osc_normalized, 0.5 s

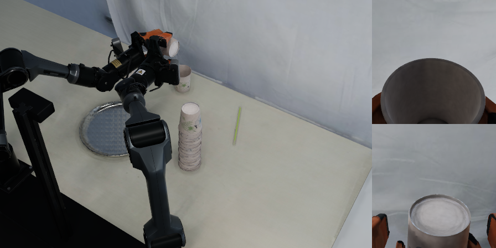R 449 -17 331, 100 9 -5, -4 -8 -100, 91. L 467 30 328, 92 -34 18, -17 4 98, 67. Camera -496 -666 1215, 59 36 -72, 53 -85 0

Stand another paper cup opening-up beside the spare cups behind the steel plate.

[-0.332, -0.223, 0.006, -0.315, -0.043, 0.067, -0.84, 0.164, 0.202, -0.155, 0.337, -0.010, 0.024, -0.22]
